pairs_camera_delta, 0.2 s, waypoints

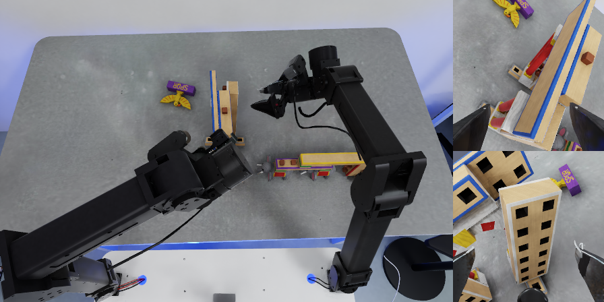R 90 -141 774, -86 8 50, 36 -60 71, 86. L -51 2 624, -3 -33 94, 79 -59 -19, 71. Camera 847, 0 -41 -91

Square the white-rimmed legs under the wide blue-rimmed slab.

R: position x=-2 y=-6 z=+14 rotation rx=+4.1 ry=-10.6 rz=-6.3 grip=+1 | L: position x=+14 y=-7 z=+1 rotation rx=+2.8 ry=-4.6 rz=+10.3 grip=+1
